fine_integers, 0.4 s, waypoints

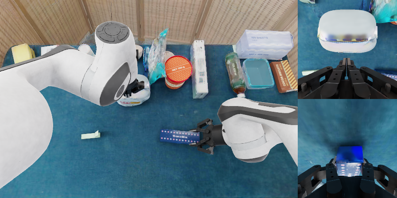R 400 -164 27, -1 62 -78, -100 -2 0, 41. L 506 109 179, 0 0 -100, 12 -99 0, 1. Camera 237 9 835, 36 3 -93, 10 -99 1
40048,-16397,2743,-18567,18168,6473,4134,50605,10874,17905,-31346,-1816,-42,111

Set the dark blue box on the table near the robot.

40082,-16450,2892,-18586,18207,6543,7019,50615,10841,17877,-31365,-1792,-33,3
